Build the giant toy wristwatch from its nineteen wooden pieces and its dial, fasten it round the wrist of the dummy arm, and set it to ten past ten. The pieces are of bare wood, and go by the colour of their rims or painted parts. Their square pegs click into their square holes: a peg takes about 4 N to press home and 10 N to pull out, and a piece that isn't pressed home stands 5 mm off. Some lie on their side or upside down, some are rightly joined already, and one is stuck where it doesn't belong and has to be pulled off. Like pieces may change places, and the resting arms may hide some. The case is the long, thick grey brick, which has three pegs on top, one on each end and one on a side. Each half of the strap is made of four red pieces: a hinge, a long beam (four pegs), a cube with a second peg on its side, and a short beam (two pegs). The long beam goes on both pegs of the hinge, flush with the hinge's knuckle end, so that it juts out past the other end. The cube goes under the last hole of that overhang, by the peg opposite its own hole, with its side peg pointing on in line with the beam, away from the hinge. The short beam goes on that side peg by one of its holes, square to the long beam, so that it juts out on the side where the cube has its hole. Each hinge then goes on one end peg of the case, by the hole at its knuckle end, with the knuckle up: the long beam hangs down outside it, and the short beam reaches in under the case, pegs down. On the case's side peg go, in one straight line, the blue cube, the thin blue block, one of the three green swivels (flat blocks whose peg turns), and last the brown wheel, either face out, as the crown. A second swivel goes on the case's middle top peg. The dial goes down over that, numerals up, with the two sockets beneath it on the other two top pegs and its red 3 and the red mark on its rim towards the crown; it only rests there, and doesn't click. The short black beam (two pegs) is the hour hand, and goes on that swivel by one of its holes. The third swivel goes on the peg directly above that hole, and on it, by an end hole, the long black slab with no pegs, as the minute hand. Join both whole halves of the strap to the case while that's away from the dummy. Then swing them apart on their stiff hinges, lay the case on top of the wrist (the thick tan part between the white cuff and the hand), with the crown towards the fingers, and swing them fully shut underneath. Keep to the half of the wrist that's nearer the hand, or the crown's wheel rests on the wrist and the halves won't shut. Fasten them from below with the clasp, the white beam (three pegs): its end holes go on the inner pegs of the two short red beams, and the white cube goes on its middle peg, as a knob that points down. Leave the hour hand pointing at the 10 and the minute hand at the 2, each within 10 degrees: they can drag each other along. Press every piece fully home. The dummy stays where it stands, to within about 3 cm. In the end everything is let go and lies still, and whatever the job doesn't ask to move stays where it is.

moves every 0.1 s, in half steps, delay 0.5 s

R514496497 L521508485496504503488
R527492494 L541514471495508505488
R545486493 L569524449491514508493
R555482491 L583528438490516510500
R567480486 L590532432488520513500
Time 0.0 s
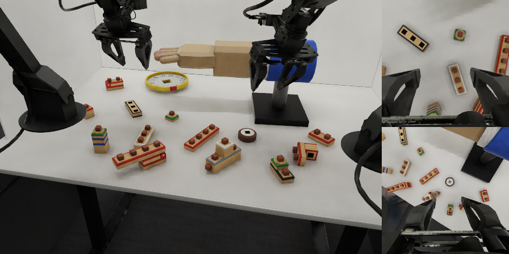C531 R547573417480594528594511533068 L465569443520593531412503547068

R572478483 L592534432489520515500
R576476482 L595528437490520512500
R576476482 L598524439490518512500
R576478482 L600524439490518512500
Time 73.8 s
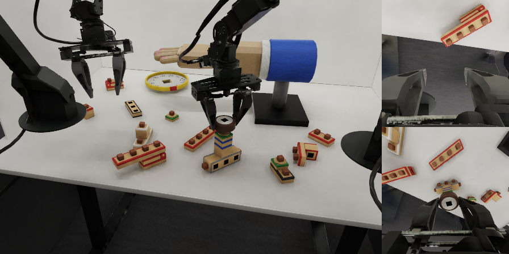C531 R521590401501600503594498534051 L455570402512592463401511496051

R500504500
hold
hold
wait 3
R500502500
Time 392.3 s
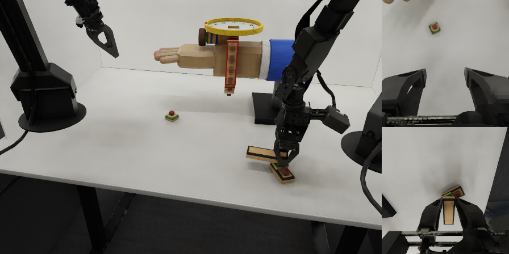C531 R556610395501600501471501404031 L452560439546588511462509592051

R501502496
R501502496 L507506503496490491485
R501502496 L513514503490480480485
R501502496 L519526504481468467491
L524532505475460458500
L527536505470454453500
L528536507466452452500
L530536506462452453500
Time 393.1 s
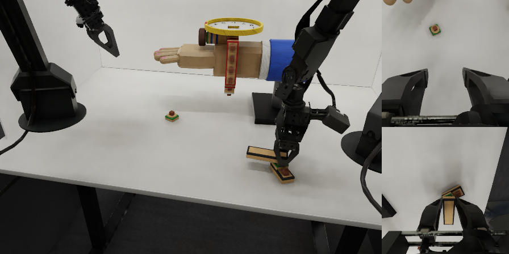C531 R556610395501600501471501404031 L453560440550586512458512590038

L530536506460450455500
R501502496 L528536507457450458500
L527536503455452458500
L527534505453454461500
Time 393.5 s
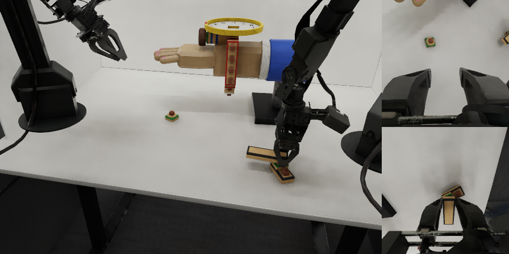C531 R556610395501600501471501404031 L458565442568572514443539573038

L526532505454454463500
L527534503452454463500
L527534501450454465500
L529534500448456468500
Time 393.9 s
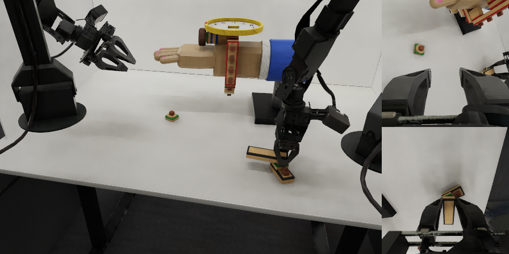C531 R556610395501600501471501404031 L462571444579557521440569540038

L530532498448456468500
L532532497449456470500
L530534498447456470500
L530534496445458472500
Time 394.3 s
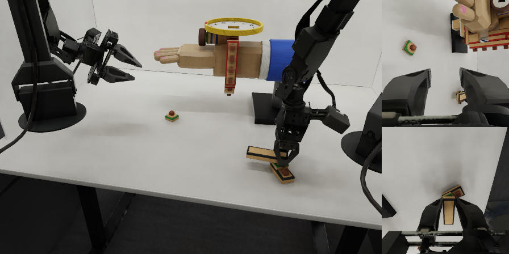C531 R556610395501600501471501404031 L466576447583546531452588500038

L528532496445458472500
L530532496446456474500
L529534494446456476500
L529534494447456478500
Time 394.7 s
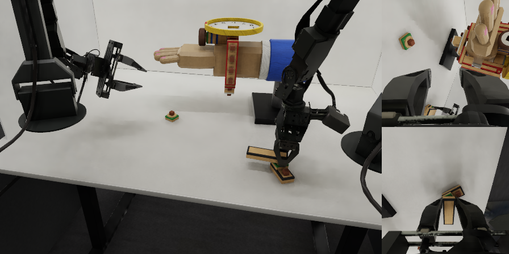C531 R556610395501600501471501404031 L469581449581541542475589461038

L527534492447456478500
L527534492447454480500
L525536493445452483500
L525536493445452483500
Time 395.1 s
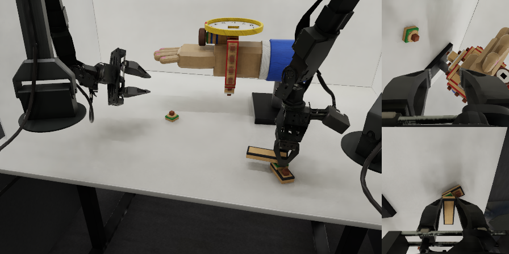C531 R556610395501600501471501404031 L473587452574544551505572431038

L525536493448452484500
L524538495450450486500
L525538501450450486500
L527548505457458488500
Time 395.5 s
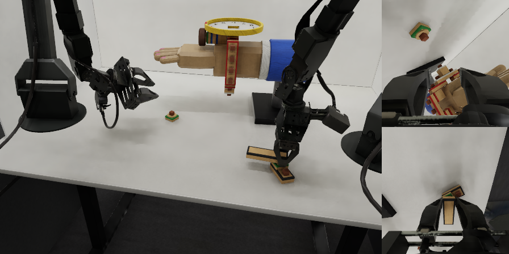C531 R556610395501600501471501404031 L477592454564552557536544418038

L526556509466464493500
L519540504481480496500
L512518498491492498500
L505504495
